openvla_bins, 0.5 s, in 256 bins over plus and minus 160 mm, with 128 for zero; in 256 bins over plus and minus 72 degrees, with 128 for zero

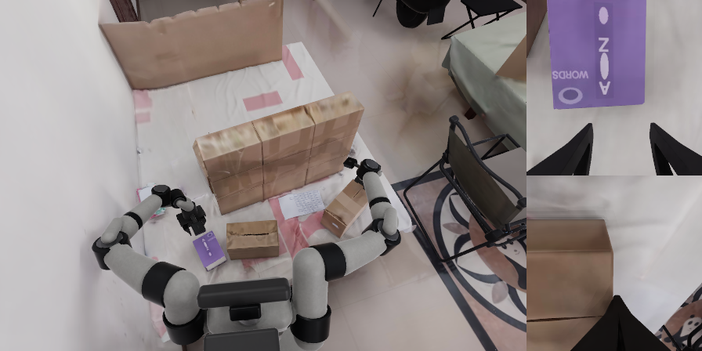R 429 40 1254, 6 45 89, 68 -67 30, 0. L -274 224 1188, 8 80 59, -86 36 -37, 45. Camera 1228, -2 -54 -84

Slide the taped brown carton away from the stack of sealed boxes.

97 157 112 126 126 127 0 162 101 85 130 130 125 128
